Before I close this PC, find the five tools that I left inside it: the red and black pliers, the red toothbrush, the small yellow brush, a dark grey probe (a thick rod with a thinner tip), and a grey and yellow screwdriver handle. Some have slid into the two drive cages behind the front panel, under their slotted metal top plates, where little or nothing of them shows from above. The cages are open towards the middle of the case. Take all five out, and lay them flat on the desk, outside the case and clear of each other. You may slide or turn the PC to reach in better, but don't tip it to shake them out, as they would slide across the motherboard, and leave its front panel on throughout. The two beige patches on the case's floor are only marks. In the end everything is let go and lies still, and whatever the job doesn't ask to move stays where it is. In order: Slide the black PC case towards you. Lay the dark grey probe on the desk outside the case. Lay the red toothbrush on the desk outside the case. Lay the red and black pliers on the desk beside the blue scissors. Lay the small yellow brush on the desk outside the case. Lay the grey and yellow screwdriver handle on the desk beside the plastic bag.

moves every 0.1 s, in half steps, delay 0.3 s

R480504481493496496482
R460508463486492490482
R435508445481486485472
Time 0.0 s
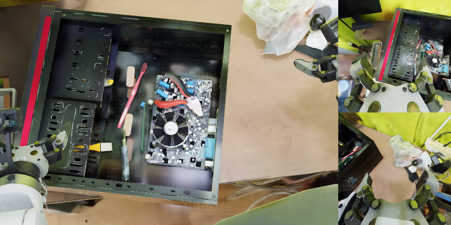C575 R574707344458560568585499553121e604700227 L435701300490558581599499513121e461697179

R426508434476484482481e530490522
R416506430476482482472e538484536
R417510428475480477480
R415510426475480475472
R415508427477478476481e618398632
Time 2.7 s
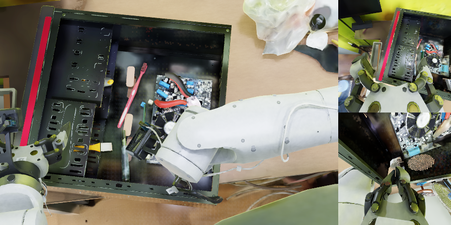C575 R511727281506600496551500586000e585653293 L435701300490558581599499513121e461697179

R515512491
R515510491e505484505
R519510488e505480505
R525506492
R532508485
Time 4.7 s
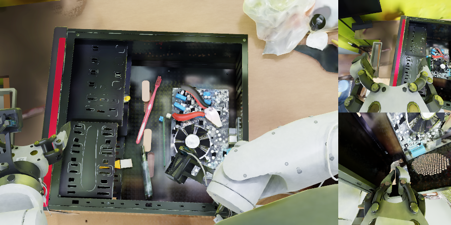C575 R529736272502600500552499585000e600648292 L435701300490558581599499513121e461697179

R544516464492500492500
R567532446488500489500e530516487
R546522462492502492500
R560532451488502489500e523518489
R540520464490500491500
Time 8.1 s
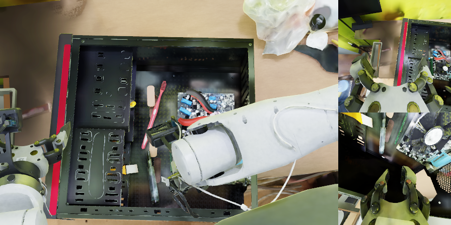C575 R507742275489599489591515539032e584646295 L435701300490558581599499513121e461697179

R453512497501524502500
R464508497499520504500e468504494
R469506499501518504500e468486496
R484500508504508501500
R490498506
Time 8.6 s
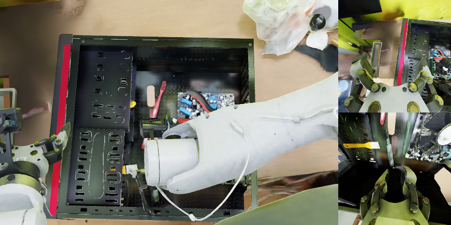C575 R496746277490599497599510509032e571647293 L435701300490558581599499513121e461697179

R495496505
R495496503
R495496503
R497496503
R497496503
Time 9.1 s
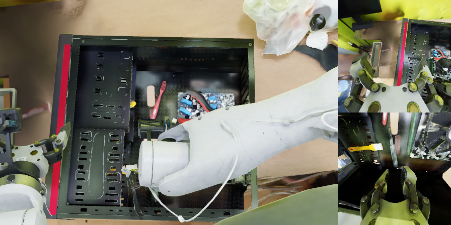C575 R492747277488599497599512501032e567646293 L435701300490558581599499513121e461697179

R497498503
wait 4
R499526489499500498500
R497554479495502497500
R497568470491500494500
R498566477494500492500e448512479
R498552485496498493500e447496483
R501538496499496494500
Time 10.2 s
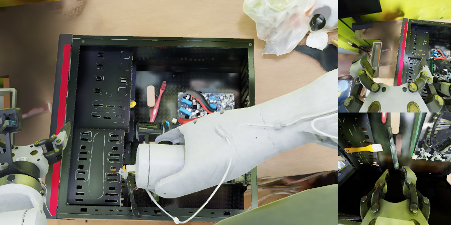C575 R491751276489599496599511500032e565649292 L435701300490558581599499513121e461697179

R498524501
R500518498e475490492
R501510496500500500468e481486495
R503504505502498499468
R501502502500500498481
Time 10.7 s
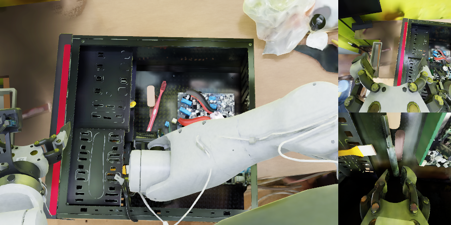C575 R490763272493599492600507500032e555651288 L435701300490558581599499513121e461697179

R502502500500500498486
R502502500500500500486
R502502500500500500486
R510488502
R517474504500502500490
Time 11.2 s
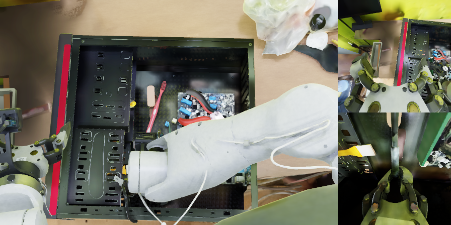C575 R490764272494600492600506501015e553649287 L435701300490558581599499513121e461697179

R520458509501502502490
R522448510e522442520
R513466507e509454513
R506488508
hold
hold
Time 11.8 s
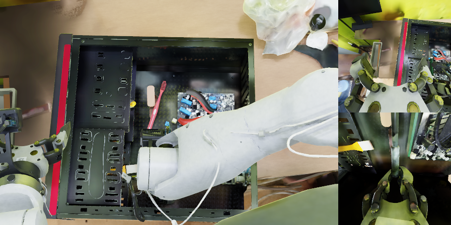C575 R494756273493599492600507500015e557642291 L435701300490558581599499513121e461697179

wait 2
R515472506500502502490
R533446510499504504490
R550424521501504504490
R562416524501504504490e572414518
R572416526501506504490e582410510
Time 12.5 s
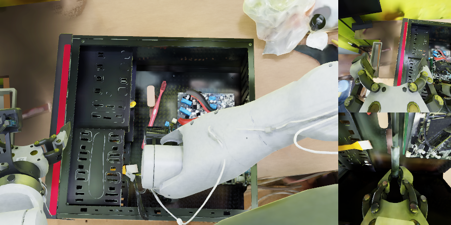C575 R497752274493599492600507499015e560637292 L435701300490558581599499513121e461697179

R582418528503506505490
R588422528501506504490
R588426528501506504490
R594432529501506504490
R596438528501506504490e611436458
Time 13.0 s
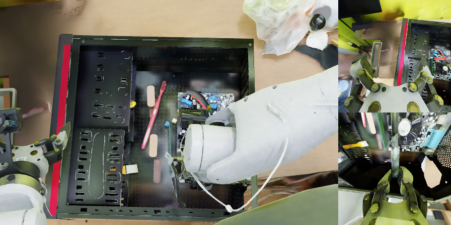C575 R514732279489599493599511496015e580619295 L435701300490558581599499513121e461697179

R602456529501508504490e609448451 L525510508492504500470
R603470532501508504490 L548520514486508499470
R590500526499508504490 L576526525480514497460
R576526525501508504490 L590534528476516498467
R560562523499508504490 L599534533473516500460
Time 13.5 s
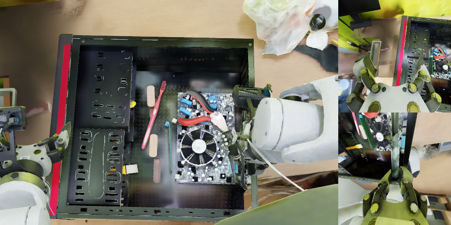C575 R539719285485599494599515492015e607606287 L438703301491561578599499512102e461697181

R549588520497508503490e510542511 L603538534471518499462
R538606520498506501490 L605538534471520499473
R531614516 L603540534471518501488
R521614515499504498490 L601544533470518503500e513484581
R515612514498504500490e477582525 L600550531470520505500e414462598
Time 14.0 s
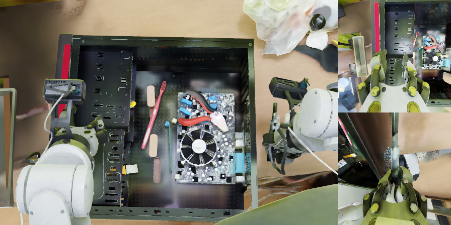C575 R553728292480598496597519488015e620610282 L458712306501577564600500500040e462698195

R509598513e482578516 L584558525469520507500
R506586508498504500490 L552568521471522516500
R503566505 L547568518475518510500
R501552502 L543566511478514505500
R500534502 L523556508483510504500
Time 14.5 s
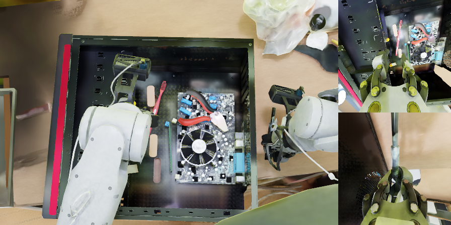C575 R558755297479598496597520485015e614627289 L484726313508592539599498484029e453691217

R498520500 L515548506485508502500e505476536
R496508499 L507524506493504502500e496482524
R496502501 L497506505
R496500501 L497500503
hold
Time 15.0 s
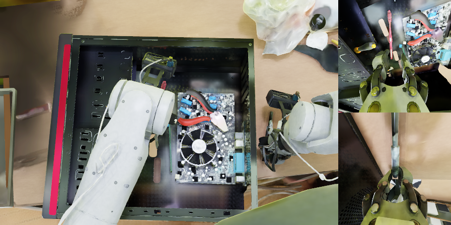C575 R559766297480598496597519483015e610636291 L493742316507598520596499472029e459685230

hold
hold
hold
hold
hold
L505524512503496503500
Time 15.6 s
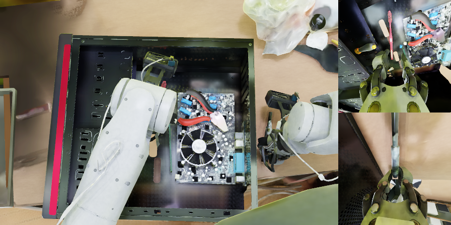C575 R558766297479598496597520483015e610636291 L493743316506598520596500471029e459684231

L513546522505490503500
L509560521505490503500
L494562525505490503500
L486558521503492503500
L488548516501494502500
L495536511
L501530506500496500500
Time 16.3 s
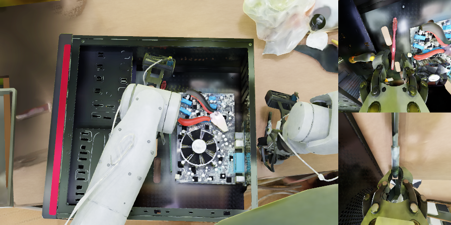C575 R558766297479598496597520483015e610636291 L492754322501597525598504479029e463684232

L505518503
L506512501
R502500500500500500519 L504504501500500500472
R500500500500500500519 L502502499498500500472
R500500500500500500515 L502502499498500500484e495496505
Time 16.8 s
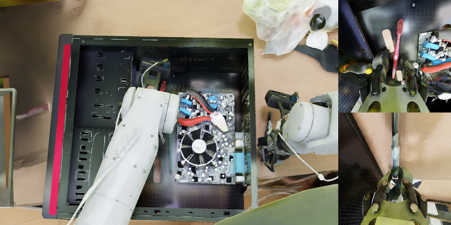C575 R558766297479598496597520483015e610636291 L490763325499596526598506483029e466682235

L502500499500500500492
L500500500500502500492
L502500499500500498492
hold
R504480501 L503486495502498500492
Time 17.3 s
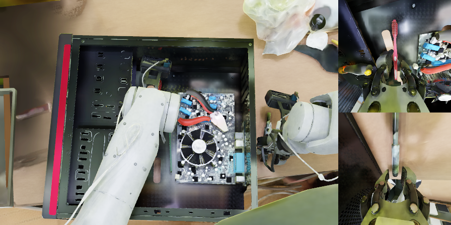C575 R558766297479598496597520483032e610636291 L490764325499597526598506483009e466681236

R508460502 L504472493501498502492
R506426501 L509456490503496503492
R504402501 L509448488503494505492
R497396503e561446463 L508468492
R497402503e560458459 L504490499
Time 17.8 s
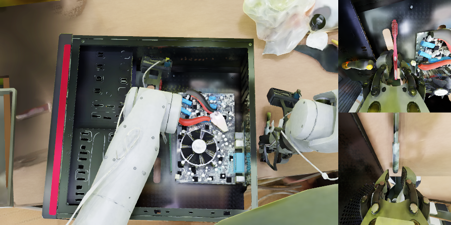C575 R559761297480598496597519484032e613632290 L491759324497596527599507485009e465682234

R493442504 L499502498
R493478504
hold
hold
hold
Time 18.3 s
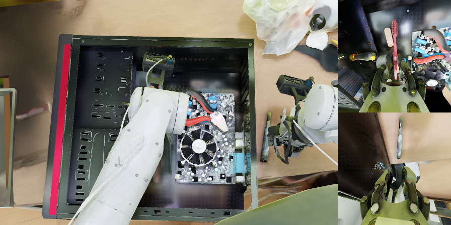C575 R559742298480598496597519484032e623622284 L492754323495596528599509487009e464683233

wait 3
L499468496502498500492
L500436492501496502492
L492404500503496505492
L481390503
L458386512503498503492
L441390512
L401404519505502512492
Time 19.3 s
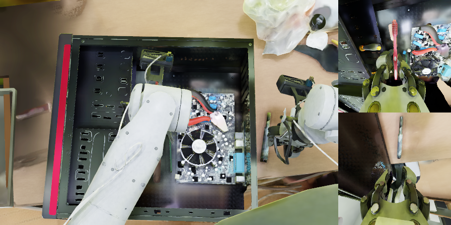C575 R559742298480598496597520483032e623621283 L491744320493596526599510489009e461683232

L397422518506502508492e407428508
L390450512505502505492
L381462516505504503492
L382478512506504499492
L379482513506502499492e434464465
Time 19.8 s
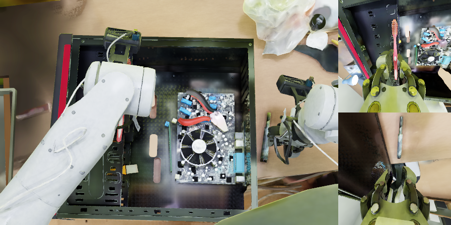C575 R559742298479598496597520483032e623621283 L473719322491596527599512490009e434665239

R496474509503494497500 L381498508506502499492e441464465
R492448517507486496500 L373506512507504504492
R480420530514478493500 L387534509506504501492
R475406535515474491500 L402556507506502499492
R457412539516470492500 L419584503504502499492
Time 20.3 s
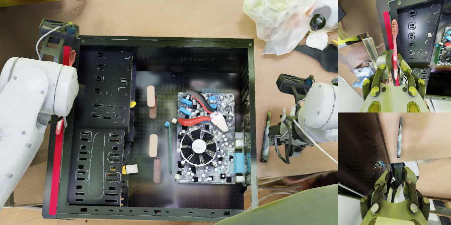C575 R559738298481598496597518486032e622619283 L443716324492594533598513486009e418659231

R444426542521470491500 L431598504504502499492
R424454541521468491500 L448610502504502501492
R407474541521466491500 L465616502506502501492
R406508540520468493500 L479612501
R408534537520468493500 L484608500502502500492
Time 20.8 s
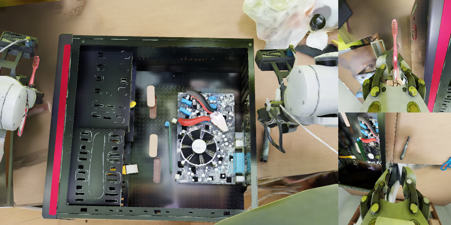C575 R552720306488599505599511509032e617607283 L422731327493592538598514483009e415661225

R423564535520468495500 L491588502504502501492
R432582533519470497500 L496574499
R455588524516476496500 L500554500
R470586519513478497500 L504538501
R484570517510484500500 L503522503
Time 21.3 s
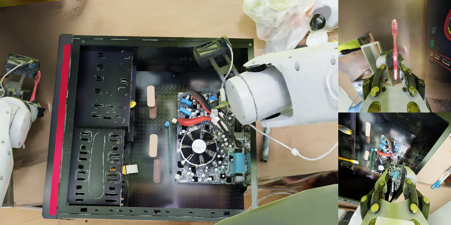C575 R528725318490597523592500540032e592609292 L415759327493590543597516482009e424668228

R491558512506488499500 L504516501
R497534505502494499500 L506508501
R500514500 L506504501
L506500501
L506500501
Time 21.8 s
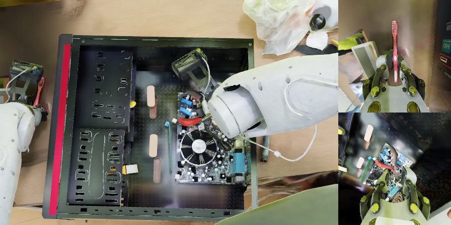C575 R522741323486594531584495553032e581620295 L415766327493590542597516483009e429670232

L504500501
hold
hold
hold
hold
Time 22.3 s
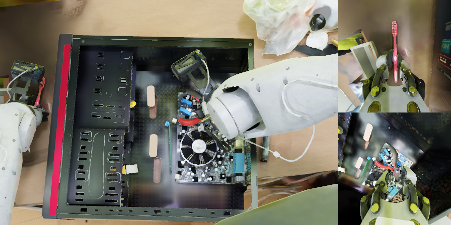C575 R522742323486594531584495554032e580621296 L415767327493590542597516482009e430670232

hold
R493526513
R488552524
R490564522
R494562517
R498550510
R499540504e498542500
R500526502e502530499
R500516502
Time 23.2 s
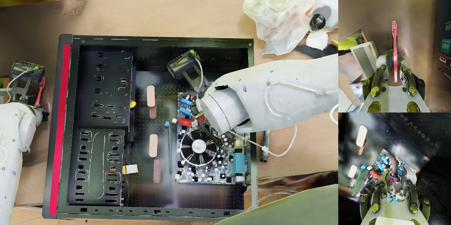C575 R520754328486594531584495553032e575631296 L415767327493590542597516482009e430670232

R499506504500502500467 L502500500500500500520
R500502500500500500467 L502500500500500500520
R502502499500500500480 L500500500500500500515
R502500499500500500482
R502500499500500500482
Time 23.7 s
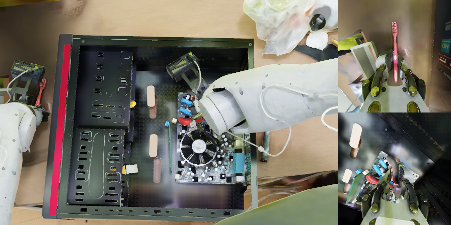C575 R519759329486594531584495554019e574636296 L415767327493590542597516482019e430670232

R502500499500500500482
hold
R496486499500502498490 L502482492
R492472498502502499490 L504464484
R484450504504502501490 L499430487
R484440506 L497404495
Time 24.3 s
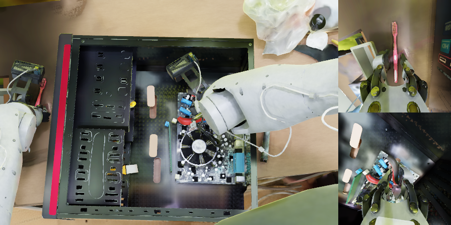C575 R520759329487594531584494553019e574635296 L416766327493590542597516482027e428670231

R489458510 L497396503
R492482506 L496400507
R498496501 L497440505
R496498501 L495476505
R496496501 L496498499
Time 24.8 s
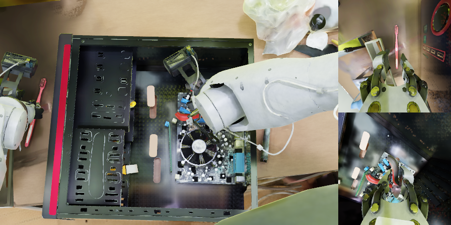C575 R518750329488594533585493552019e575630296 L416747325493591542597516482027e418666223

R498496501 L496498499
R498498501 L496498499
L497498497
hold
hold
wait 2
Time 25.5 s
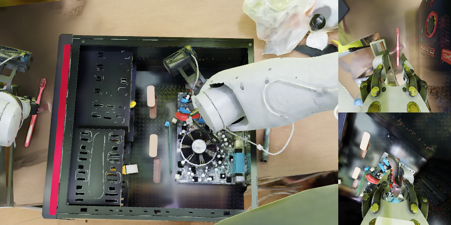C575 R518749329488594533585493552019e575629296 L416742325493590543597516482027e415664222

R500466502502502499490
R501434502
R508404502498502500490
R520390501496504499490
R536388503498504500490 L510474492496508499511
R548396499496502499490e573430479 L519450482492518500511
R578426494496500499490e593448476 L530420479489526503507
